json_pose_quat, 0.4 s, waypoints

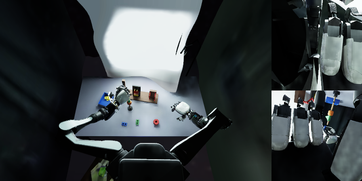R 347 -244 107, -23 65 -73, -82 -53 -22, 55, tips 42 116 75, 45 36 81, 22 79 11, 36 77 -2, 48 77 -19. L 446 194 261, 71 5 -70, 44 -81 39, 18, tips 20 -94 79, 21 -49 80, 16 -73 18, 32 -72 8, 49 -71 -4. Camera -127 50 1248, 51 3 -86, 6 -100 0
{"right": {"position": [0.347, -0.244, 0.107], "rotation": [0.259, -0.835, 0.408, 0.264], "gripper": 0.055, "thumb": [0.042, 0.116, 0.075], "index": [0.045, 0.036, 0.081], "middle": [0.022, 0.079, 0.011], "ring": [0.036, 0.077, -0.002], "little": [0.048, 0.077, -0.019]}, "left": {"position": [0.446, 0.194, 0.261], "rotation": [0.095, 0.874, 0.291, 0.376], "gripper": 0.018, "thumb": [0.020, -0.094, 0.079], "index": [0.021, -0.049, 0.080], "middle": [0.016, -0.073, 0.018], "ring": [0.032, -0.072, 0.008], "little": [0.049, -0.071, -0.004]}}

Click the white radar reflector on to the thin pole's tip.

{"right": {"gripper": 0.060}, "left": {"position": [0.426, 0.152, 0.261], "rotation": [0.026, 0.868, 0.111, 0.484], "gripper": 0.000}}
